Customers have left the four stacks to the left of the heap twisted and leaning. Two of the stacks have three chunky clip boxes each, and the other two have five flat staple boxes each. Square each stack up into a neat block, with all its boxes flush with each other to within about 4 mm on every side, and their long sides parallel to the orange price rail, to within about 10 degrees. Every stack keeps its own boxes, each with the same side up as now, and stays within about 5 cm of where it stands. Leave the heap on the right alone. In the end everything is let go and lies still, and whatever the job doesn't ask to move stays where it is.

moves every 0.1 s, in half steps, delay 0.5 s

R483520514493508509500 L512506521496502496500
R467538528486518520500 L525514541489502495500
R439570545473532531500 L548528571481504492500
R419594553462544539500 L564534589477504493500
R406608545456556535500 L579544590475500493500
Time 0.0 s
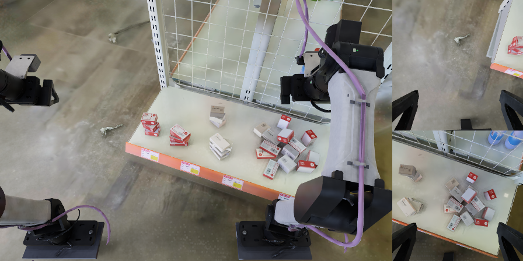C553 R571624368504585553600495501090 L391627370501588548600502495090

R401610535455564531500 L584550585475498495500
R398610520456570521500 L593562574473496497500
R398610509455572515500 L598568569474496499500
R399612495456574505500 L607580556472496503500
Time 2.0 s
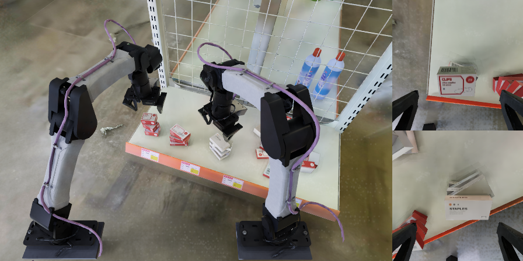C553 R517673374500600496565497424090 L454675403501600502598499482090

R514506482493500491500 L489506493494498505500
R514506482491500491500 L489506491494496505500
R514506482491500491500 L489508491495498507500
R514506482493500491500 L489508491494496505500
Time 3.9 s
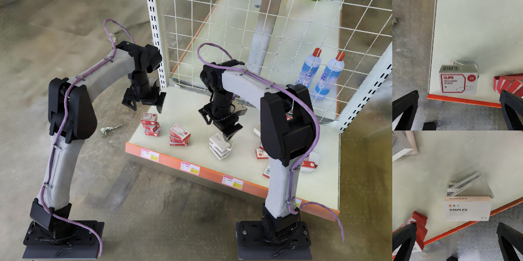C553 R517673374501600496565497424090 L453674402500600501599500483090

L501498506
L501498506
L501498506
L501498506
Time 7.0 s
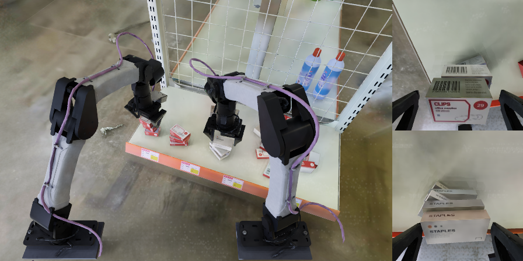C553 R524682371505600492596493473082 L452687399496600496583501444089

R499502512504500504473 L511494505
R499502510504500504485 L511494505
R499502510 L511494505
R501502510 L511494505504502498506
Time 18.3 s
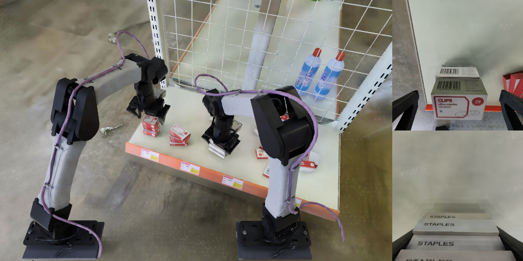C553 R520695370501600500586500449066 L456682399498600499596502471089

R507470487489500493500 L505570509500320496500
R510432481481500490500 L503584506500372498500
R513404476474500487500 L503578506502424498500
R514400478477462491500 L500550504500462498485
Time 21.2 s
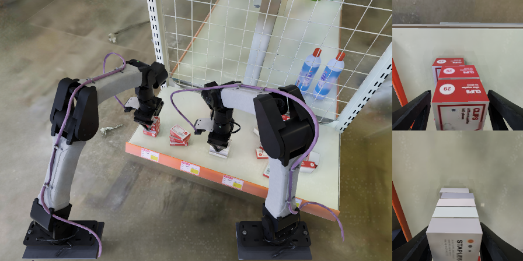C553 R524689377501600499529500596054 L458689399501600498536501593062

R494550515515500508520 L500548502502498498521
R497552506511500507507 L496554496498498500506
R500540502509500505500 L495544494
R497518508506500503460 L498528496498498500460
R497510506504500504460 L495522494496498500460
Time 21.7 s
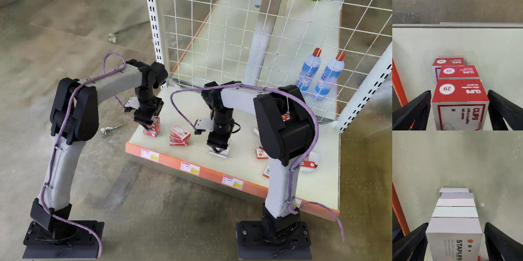C553 R524689377501600500529500596066 L458689399501600498536501593067

R497504508504500502472 L495514494496498500472
R498504504502500502491 L496512496496498500492
R498504502500500502495 L496512496496498500495
R498504502 L496512496496498500495
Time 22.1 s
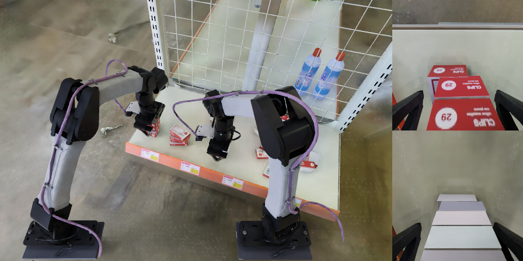C553 R525696376500600502529498596070 L458695399501600499536501593069

R498504502 L497512494496498500495
R498504502500500502528 L497512494496498500527
R498504502500500502528 L495512494496498502527
R498504502500500502517 L495512494494498503517
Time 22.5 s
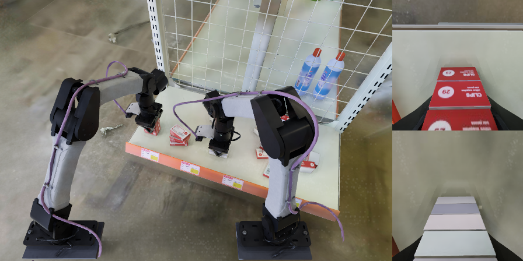C553 R524697376499600503529497596036 L457696398501600499536500593037

L495512493494498503500
L495512493494498503500
R502504498 L495512493494498503500
R502504496 L495512493494498503500
R502504496 L495512493494498503500
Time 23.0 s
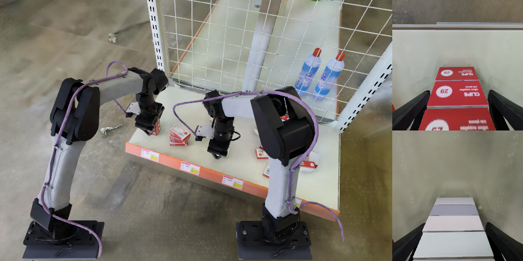C553 R524697377499600504529496596063 L458696399502600500536500593064

R502502496 L495512493494498503500
L495512493494498503500
L495512493
L495510494
L498510496
L498510496
L498510498
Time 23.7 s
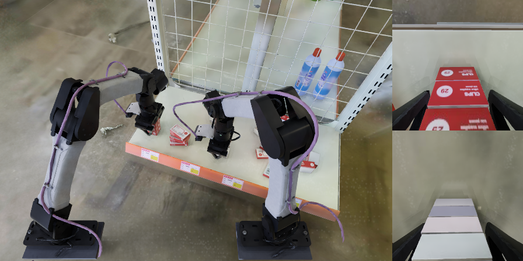C553 R524697377499600504528496596064 L458696399502600499536500593064

L498510498
L498510498
L500510498
L500510498
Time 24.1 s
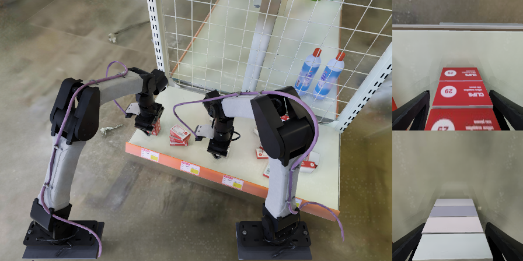C553 R524697377498600504528496596064 L457696398501600498535501594064

L498510498
L498510498
L498510498
L500510498
L500510498
L500510498
L498510498
L498510498
L500508498
L500506500
L500506500
L500506500
L500504500
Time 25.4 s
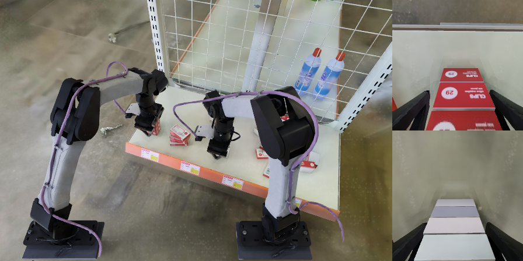C553 R524697377498600504528497596064 L457696398501600498535502594064

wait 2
R508466485487500493526 L495470489492500503526
R515432468474500487526 L487436475485500508526
R511396477472500485513 L489406477487500508513
R508380485477500489500 L490392479489500505500
R523380491485518490500 L503406475492526503500
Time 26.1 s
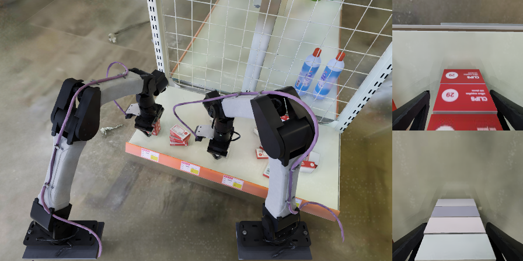C553 R524697377498600504528497596064 L457696398501600498535502594064

R539384492489536491500 L517420474494552501500
R565380505502570496500 L537450472496588500500
R585372521516598500500 L553470472500612500500
R596372515523618503500 L559492469498628502500
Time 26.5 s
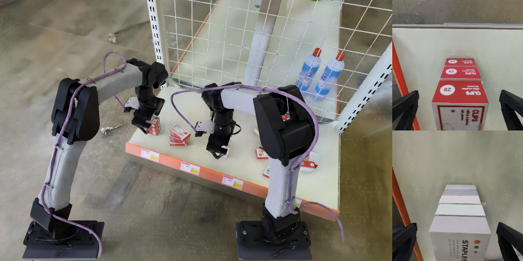C553 R524687376502600496528503596089 L457686398500600496535504593089

R597378507525624503500 L557500467498636502500
R596396491521626504500 L553504472500638502500
R593410485519628506500 L553504470500640502500
R575432484515608506500 L555506472502640500500
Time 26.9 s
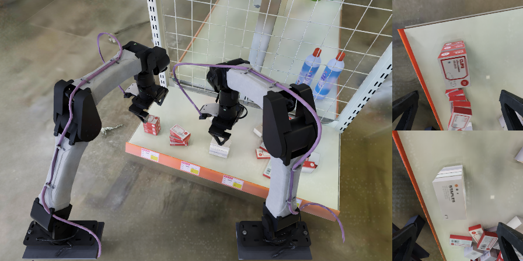C553 R530671377503600493547505588089 L461672397500600498556501583089

R557448488513588505500 L559512471502642500500
R530466497510556503500 L553518472502634500500
R510476503508530501500 L552520476502626500500
R501480508510516501500 L543518485502602500500
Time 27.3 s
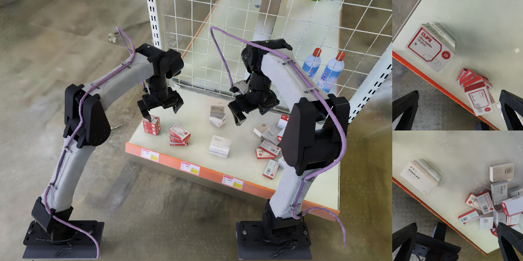C553 R547654376500600504590498544089 L470672392499600498594502533089

R501480508510508501500 L535518492504582498500
R499480510510506501500 L522510500504554498500
R501480510510504499500 L513504505504532496500
R501480510510502499500 L509504507504518496500
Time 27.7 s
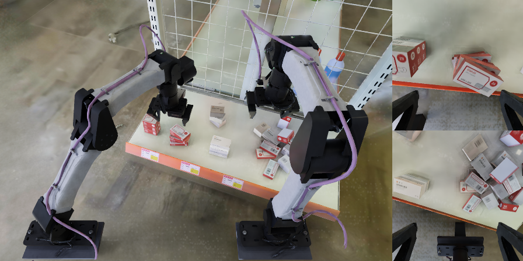C553 R555649371501600506600499504089 L477673387497600499595502469089

R501480510510502499500 L509504507504510496500
R501480510510502499500 L509504507502508498500
R501480510510502499500 L507502507502506498500
R501480510510502499500 L507502505502506498500
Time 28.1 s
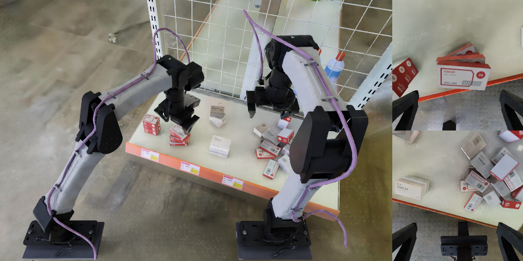C553 R555649371501600506600499500089 L481675385497600499577502436089

R501480510510502499500 L504502504
R501482508510502499500 L504502504
R501486506508502499500 L504502504
R500492504 L504502504
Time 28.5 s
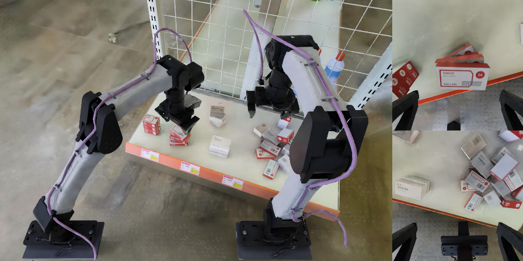C553 R555649371501600506600499499089 L481676385497600499575502433089

R501496506 L504502504
R501498506 L504502504
R501498506 L504502504
R501498506 L504502504
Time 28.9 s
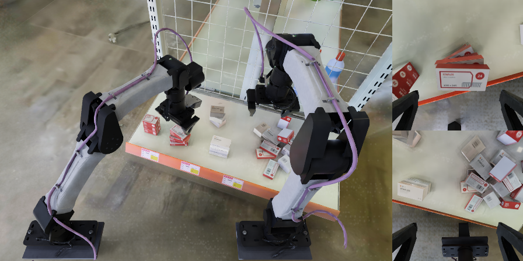C553 R555647372500600508600500499089 L481676385497600499574502433089

R501498506 L504502504
R501498506 L504502504
R501498506 L504502504
R500500504
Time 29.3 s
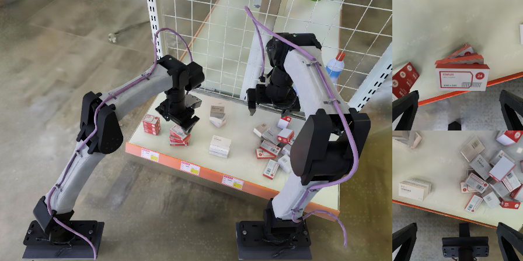C553 R555646371500600509600500498089 L481676385497600499574502432089

R500500504
R500500504
R500500504
R500500504
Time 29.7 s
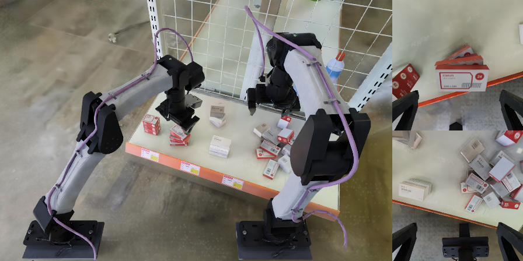C553 R555646372500600509600500498089 L482676386498600500573502431089

R500500504
R500502504
R500500504
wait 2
L506518501
L515538504502502498500
L510550503
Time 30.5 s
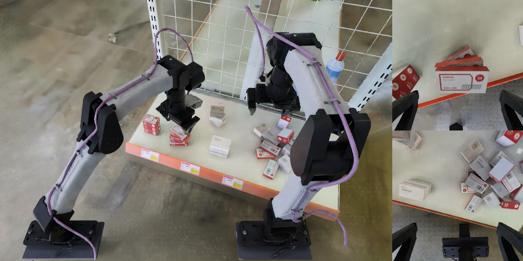C553 R555646372500600510600500498089 L482676386498600500573502431089

L506552497498502500500
L504530498500500500500
L502510498500500500500
L502500498500500500473
L499500494498502502473
L499500494498502502486
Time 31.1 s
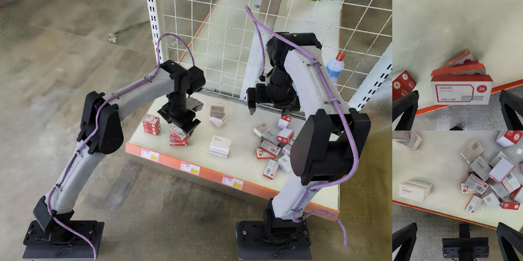C553 R555646372500600510600500498089 L482682386497600500573502431089

L499498494
L499498494
L499500494
L497486494500492500506
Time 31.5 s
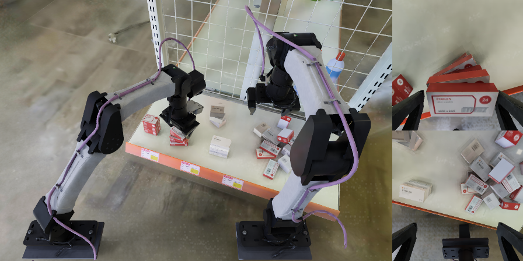C553 R555646372500599510600500498089 L483684386498600500572502431072

L497472494500484500500
L502476502502472498500
L507484509504462496500
L502502504502470498500
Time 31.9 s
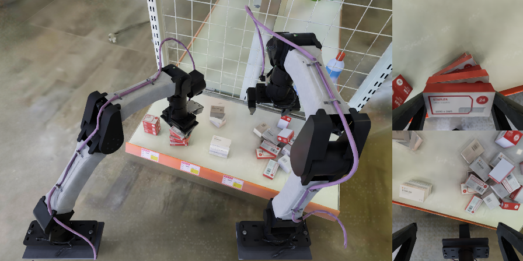C553 R555646372500599510600500498089 L483684386498600500573501431067

L498518498498482500500
L496516496498492502523
L493508495498500502523
L498516500500500500514
L500530502
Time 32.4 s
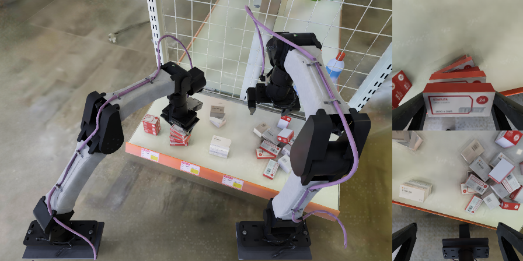C553 R555646372500599510600500498089 L484682387499600501579501439067

L498526498
L496514496498500502500
L496506496498500502473
L496500496498500500473
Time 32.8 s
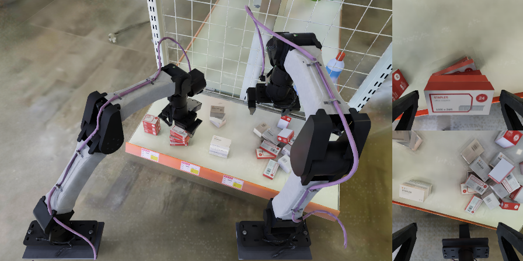C553 R555646372500599510600500498089 L484684387499600501582501443089

L496500496500500500486
L496500496
L496500496
L493500495
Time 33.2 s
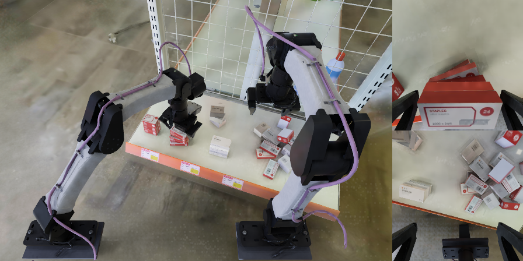C553 R555646372501599510600500498089 L484687387498600500582501443083

L489486491496492504506
L486472485494486505500
L491478491496476502500
L495488494498466502500
L493504495498474502500
L493512495498484502500
L493510493496494502523
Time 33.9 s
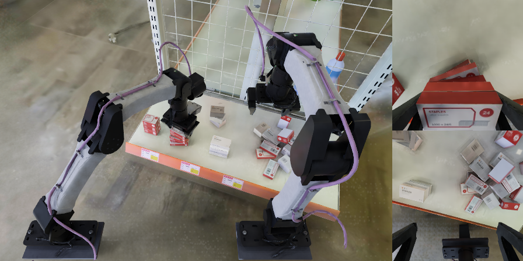C553 R555646372501599510600500498089 L483687387498600500582502443067

L493506493498500502523
L498514498500500500514
L502528502
L498524498
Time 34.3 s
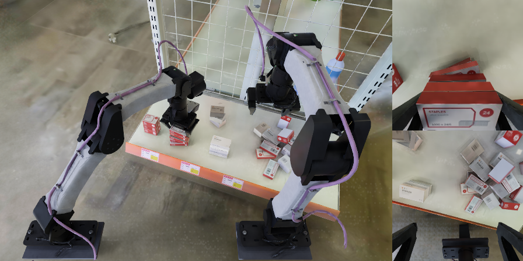C553 R555646372501599510600500498089 L483686386498600499588502452068

L495514494498500502500
L493508493498500502473
L495500494498500500473
L495500494498500500486
